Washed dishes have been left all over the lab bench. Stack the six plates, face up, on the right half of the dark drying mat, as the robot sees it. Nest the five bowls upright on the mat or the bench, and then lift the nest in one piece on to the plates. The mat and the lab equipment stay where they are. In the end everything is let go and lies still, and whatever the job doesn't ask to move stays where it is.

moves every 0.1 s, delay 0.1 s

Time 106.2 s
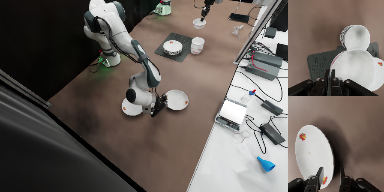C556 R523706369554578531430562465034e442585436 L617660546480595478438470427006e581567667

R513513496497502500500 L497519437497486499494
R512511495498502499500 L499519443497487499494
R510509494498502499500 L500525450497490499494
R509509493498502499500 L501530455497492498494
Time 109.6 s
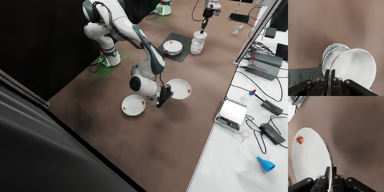C556 R530688377553578533435563458007e442575445 L614673523486595471452468418006e582584652

R502474545500493502493
R502476548500493501493
R503478553500492501493
R501480545500493501493
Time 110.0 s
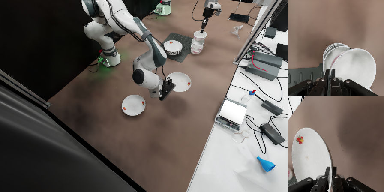C556 R532684388551577537437563455007e441570450 L614673523486595471452468418006e582584652

R501482546500492501493
R501483547499491501493
R502484552499490500493
R501485544499492500493
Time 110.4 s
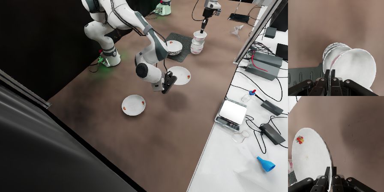C556 R534682400548577542440564451007e441567455 L614673523486595471452468418006e582584652

R501485546499492500493
R502486547499491500493
R503486551499490500493
R502487542498492500493
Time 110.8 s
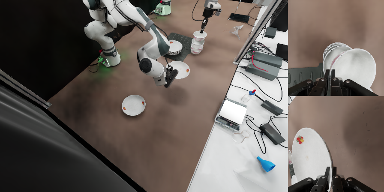C556 R535681412545576546445565448007e440564458 L614673523486595472452468418006e582584652

R503487544498492500493
R502487545498492500493
R503488549498491500493
R502488541498492500493
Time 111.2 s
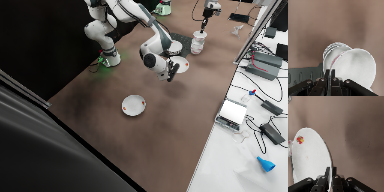C556 R537681425541576551449565444007e440562462 L614673523486595472452468418006e582584652

R503488542498492500493
R503488543497492499493
R504489548497491499493
R502489540497493499493
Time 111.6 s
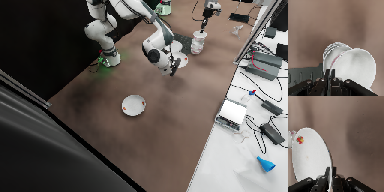C556 R539681437537575555454566440007e441561465 L614673523486595472452468418006e582584652

R503489541497493499493
R504489542498493499493
R505488547498492499493
R504489539498493499493
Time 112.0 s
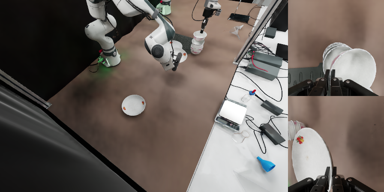C556 R541681448533575558459566437007e441560468 L614673523486595472452468418006e582584652

R505489541497493498493
R505489542497493498493
R505489547498493498493
R504488539498494498493
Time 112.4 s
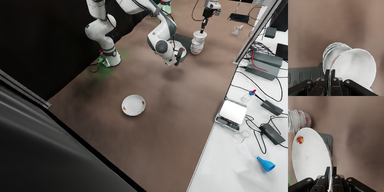C556 R543681460528575560464566434007e442559471 L614673523486595472452468418006e582584652

R505488541498494498493
R506488542498494498493
R507488547498494498493
R506488539498495498493
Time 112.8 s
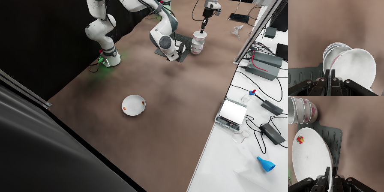C556 R544681472523575562470567432007e443559474 L614673523486595472452468418006e582584652

R506488541499496498493
R506488542499496498493
R507487547499496498493
R506488539499497498493
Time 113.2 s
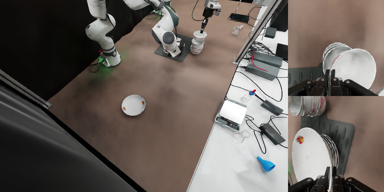C556 R546681484519574564475567430007e444558476 L614673523486595471452468418006e582584652

R506492537499497498493
R505495532499498498493
R505497529499499499493
R506498526499499499493
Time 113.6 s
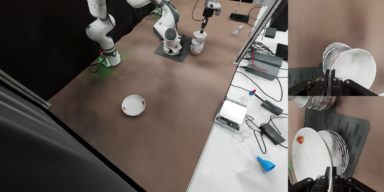C556 R547681494516574565480567428007e445558478 L614673523486595471452468418006e582584652

R506498521
R506501515
R506503510
R506504507
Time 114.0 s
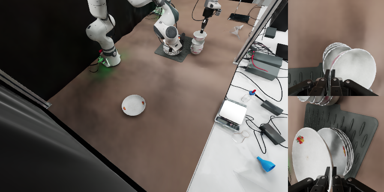C556 R547683498515575564481566427007e446559479 L614673523486595471452468418006e582584652

R506505507
R507505507
R507504508501501498493
R507502508
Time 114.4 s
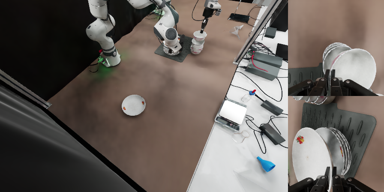C556 R547686498515575564480566428007e448560479 L614673523486595471452468418006e582584652

R507499508
R508496507
R508494507
R509492507
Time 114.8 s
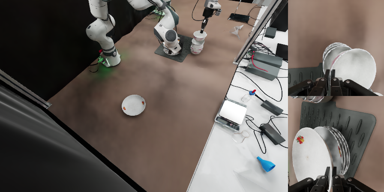C556 R547688499514575565480566428007e449560478 L614673523486595472452468418006e582584652

R509492507
R509492507
R507493506
R505494503
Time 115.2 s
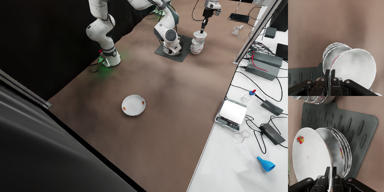C556 R548688500515575565481567428007e449560478 L614673523486595471452468418006e582584652

R502495500
R500496498
R499497497
R498498497
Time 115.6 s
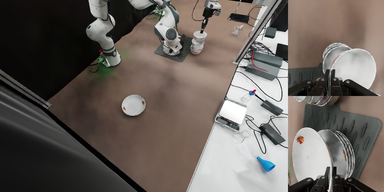C556 R549687501516574565481567428007e449560478 L614673523486595471452468418006e582584652

R498498498
R498498499
R498498500
R497499501
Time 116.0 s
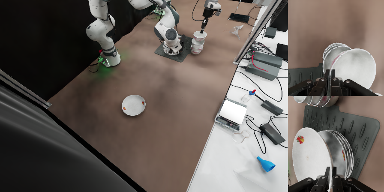C556 R549686500517574565481567428007e449560478 L614673523486595471452468418006e582584652

R497499502
R497500502
R497500501
R497500501
R497500500
R497500500
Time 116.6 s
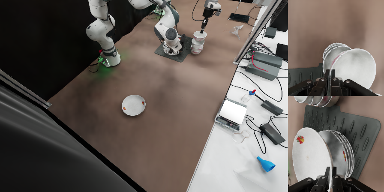C556 R549686500517574565481567428007e449560478 L614673523486595471452468418006e582584652

hold
hold
hold
hold
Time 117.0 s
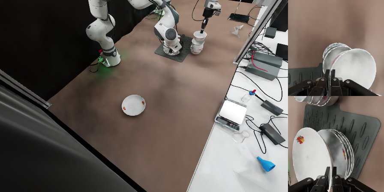C556 R549686500517574565481567428007e448560478 L614673523486595471452468418006e582584652

hold
R501507503497500499493 L500510500
R501514505495500498493 L499520499499499500494
R502521505495500498493 L499529499
R502527503496500499493 L500534498
R504528502 L500531499
R506528501 L500525499
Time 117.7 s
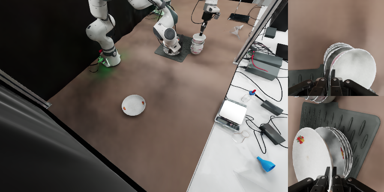C556 R547689501517576563482565426007e449560479 L614680523485595472452469418006e583586650

R509525501 L500516500
R510522501 L500510499
R510517502 L500509500
R511514502 L500509500
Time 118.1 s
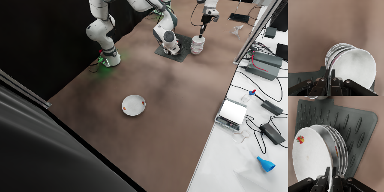C556 R546694501516576563482565426007e450561478 L614684523486595472452469418006e583588649

R511511502 L500509500
R512510502 L500509500
R512508502499501498514 L499509501
R512507502499501498514 L499509502
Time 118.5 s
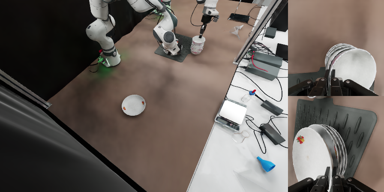C556 R546695501516576562482565426007e451562477 L614684523486595471452468418006e583588649

R508499496499500499514 L499509502499500501516
R505492488499500500505 L499509502499500501516
R500483478499501501500 L500503504499500501516
R494474469498502502500 L500495505499499501505
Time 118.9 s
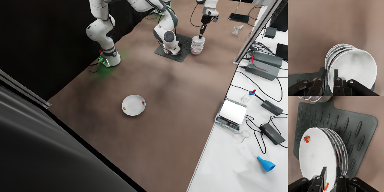C556 R548693500518576562482565426021e450562478 L614685523486595471452468418019e583588650

R491474469498501503500 L500488504
R485476464495504507500 L501479507
R481480460493506510500 L502471510
R478483457491508513500 L502465513
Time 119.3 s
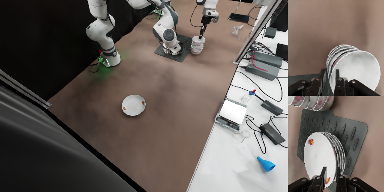C556 R548685492520577561480564426021e446559479 L615686523486595470452468418022e584588650

R480489465492506511500 L500468514
R478493462492507512513 L501467522502497503500
R476498459492508513513 L501466528503494506500
R473500452491509514513 L503463533504491508500
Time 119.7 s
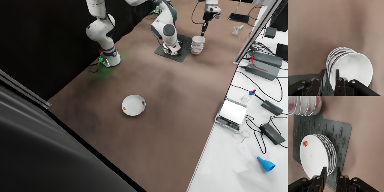C556 R545680482518582555469558425027e441556480 L618679524487594469453466418022e584585652

R477501461492507512500 L502468530504492507500
R478501459492508512500 L503471535504489508540
R478501458491509513500 L504474538504486510540
R478502453490510515500 L505476542504484511540
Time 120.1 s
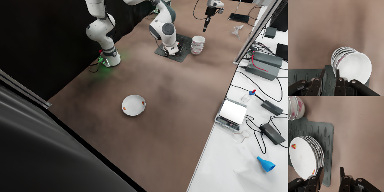C556 R539679471514586549457549425034e439555480 L621673529485594469461465415029e585580656

R477501449489511515500 L508478546504483512529
R478501447489512516500 L509479548504482512516
R480501450490512515500 L508481547504482512500
R480501449490512515500 L507483547505482512500
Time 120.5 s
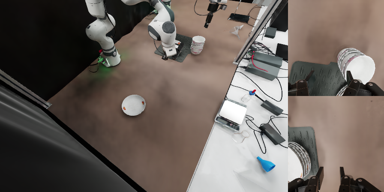C556 R534679458508591540443537427034e438555479 L626670538481593468477464410064e586574662

R480502448489512516500 L506484547505481513500
R481504450489511515500 L505484543504483512500
R482505449489512516500 L506485543504482512500
R482507448489512516500 L506485544504482512500
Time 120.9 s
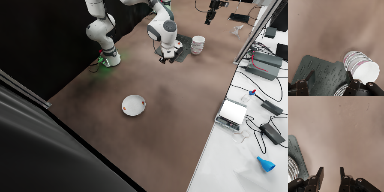C556 R528678445501595531431523432034e437555478 L631669548477591467495465407064e587570667

R484508450490511516500 L505485541504483512500
R485510448490511516500 L505485541504482512500
R485510446489512517500 L506485541503481513500
R487511448489511516500 L504485538503482512500
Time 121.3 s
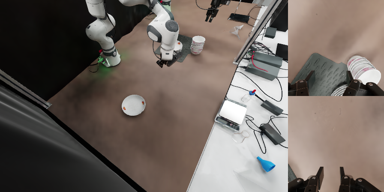C556 R523677433492597524421509439034e438556476 L636669558475590465513467406064e588567672

R487510447489512516500 L504485540503482512500
R486510446488512517500 L505485540503482513500
R487509448489511516500 L503485538503483512500
R486509446488511517500 L504486538503483513500
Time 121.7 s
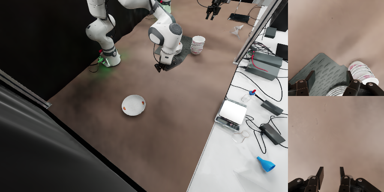C556 R518677421483597518414494450034e442558472 L641669567472589463531471409064e588564676

R486510444488511517500 L505486538503482513500
R487510446488511517500 L504486536502483512500
R487511445488511517500 L504487537502482512500
R486511443487511518500 L504487537502482513500
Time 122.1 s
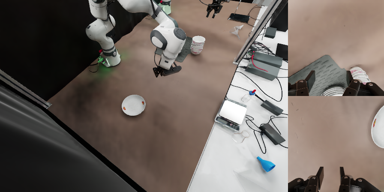C556 R513678409473595514410480461034e446562468 L645669576471587460547477415064e589562680

R486511444487511517500 L503487537502483513500
R486512442487511517500 L504488537502483513500
R485513441487511517500 L505489536501483512500
R484513440486511518500 L505490536501482512500
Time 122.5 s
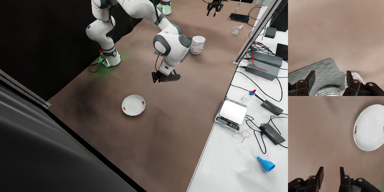C556 R508679396463592511409467474034e451568463 L650671586469585458561483422064e589561684

R484518440486510518500 L504491534501483512500
R485522441486510518500 L503492532501484512500
R485526442487510518500 L502492530501485511500
R489522453489507515500 L499490522500489509500
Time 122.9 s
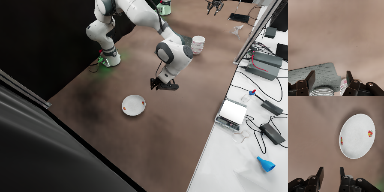C556 R503682383453588509412455487034e457577457 L655673595469583454573490432064e590560686

R489525459489506514500 L497490518500490508500
R488525465489505513500 L496489515500491508500
R486524469490505513500 L495490514499491508500
R486522471491504512500 L496489513499492507500
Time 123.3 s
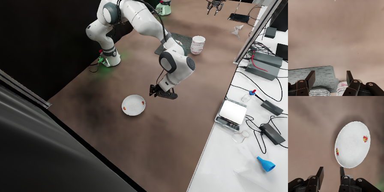C556 R500689375447584508416447496034e463586453 L657676600469583453578495438064e591560688

R489517475492503510500 L495488511499494506500
R489515478492501509500 L495487508499495506500
R489512482493500507500 L494486506499495505500
R489511484493500507500 L494486505499495505500
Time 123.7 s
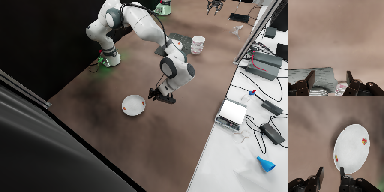C556 R498694371443582508418443501034e465592450 L658677603469582452581497441064e592560688

R489511485494499506500 L494487505499495505500
R488512485494499506500 L494487505499495505500
R488513485494499506500 L495487505499495505500
R488514485494499506500 L495487504498496505500
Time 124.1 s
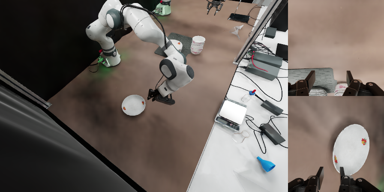C556 R496695371442581509419442502034e465593450 L658678604469582452582498443064e592560688

R490512486494498505500 L495486503498496504500
R491510486493498505500 L494486502498497504500
R493508486493498505500 L494486501498497504500
R493507487494498505500 L493486501498497504500
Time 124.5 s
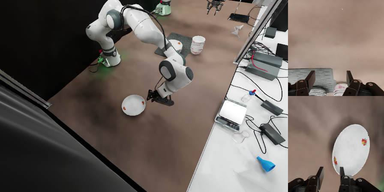C556 R495696371441580509419441502034e465593450 L658678605469582452583498444064e592560689

R493507487494498505500 L494486501499497504500
R493507487494498505500 L494486502499498503500
R495507489495498504500 L495488502
R497505493496499502500 L496492501
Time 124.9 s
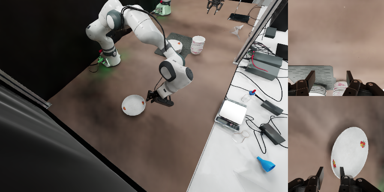C556 R494697369439579506421439503034e465594449 L658676605467580450584500445064e592559689

R499502496 L497497500
L498501500
R500497500 L499503499
R501497501 L500503498
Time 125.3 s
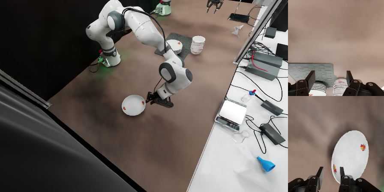C556 R493699367438579504422438505034e466595449 L657674605467580449584500446064e590558690

R501498501 L501502498
R500498501 L502502498
R500498501 L503502499
R500498501 L503502499
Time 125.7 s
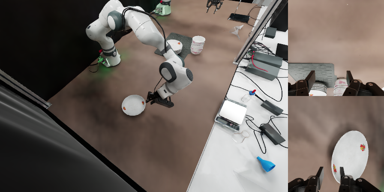C556 R494698367438579503422438505034e466595450 L656674605467580450584501445064e590558690

R500498501 L503502499
R500499501 L503502499
R500499502 L503502499
L502502499
L502502499
L502501498
R499500502 L502501498
R499500502 L502501498
L502501499
L502501499
L501501499
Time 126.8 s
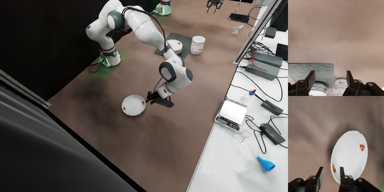C556 R493698367438579503422438505034e466595450 L656674605467580450584500446064e590558690

L501501499
L501501499
hold
hold
hold
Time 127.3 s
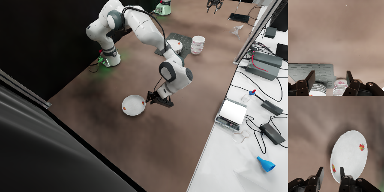C556 R493698367438579503422438505034e466594450 L657674605467580450584500446064e591558690

hold
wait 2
R495509500
R489517501
R483524501
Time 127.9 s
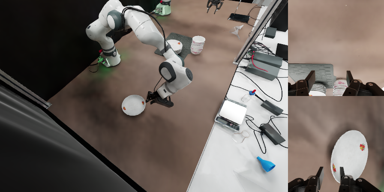C556 R493699368438579503421438504034e466594450 L657674605467580450584500446064e591559690

R479527501
R478525500
R478521499
R483515498
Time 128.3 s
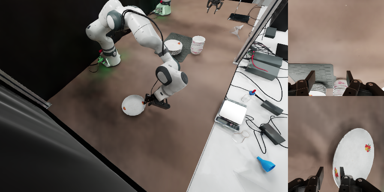C556 R489707369439579504421439504034e465594449 L657674605467580450584500446064e591559690

R486510497
R491504497
R493501496
R495499496
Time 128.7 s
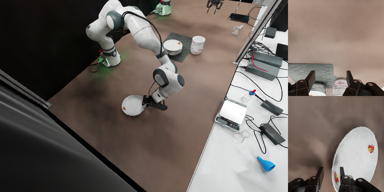C556 R485711369439579505421439504034e465594449 L657674605467580450584500446064e591559690

R496498495
R496498495
R496498495
R496498495499500501466
R497499496499499501466
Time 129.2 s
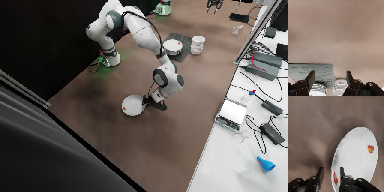C556 R485711369439579504421439504034e465594449 L657674605467580450584500446064e591559690

R498499497499499501467
R499500499499499501482
R500500500500500501493
R500501501500500501493
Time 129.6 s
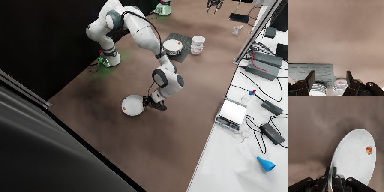C556 R484710368438579503422438505008e465594449 L657674605467580450584500446064e591559690

R501501501500500500493
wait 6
R501491501
R501482501
R503465505500502500493
R504449509501503501493
R507433520501509501493
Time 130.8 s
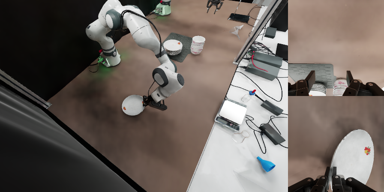C556 R485707368439579503421439505007e464592449 L657674605467580450584500446064e591559690

R511422529502514501493
R519425543502518501493
R527434553503521500493
R530453555503520499493
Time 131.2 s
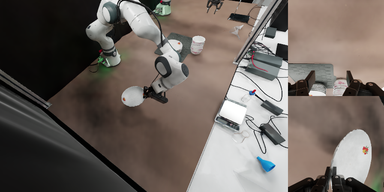C556 R487688375438578510424437515007e462585453 L657674605467580450584500446064e591559690

R529469553503518499493
R527479549503517500493
R520486537503513500493
R520487537503513499493
